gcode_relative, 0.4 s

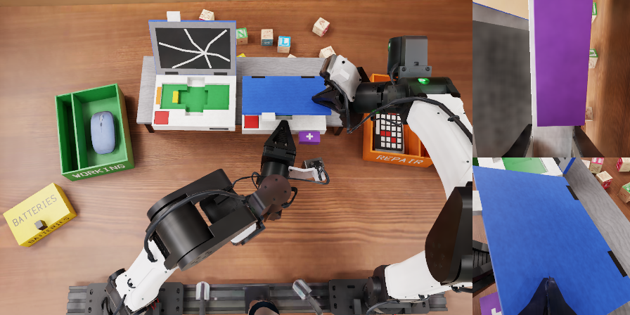R 382 -133 174, 30 73 -61, 92 -40 -2, 0. L 347 -68 103, 97 -25 -7, -6 1 -100, 25. Camera 24 27 902, 31 1 -95, -2 -100 -2

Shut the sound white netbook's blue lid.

T1 G91 G1 X0.3 Y-0.4 Z-0.2
T2 G91 G1 X0.0 Y0.0 Z0.0 A0.0 B0.0 C0.0 S0.0
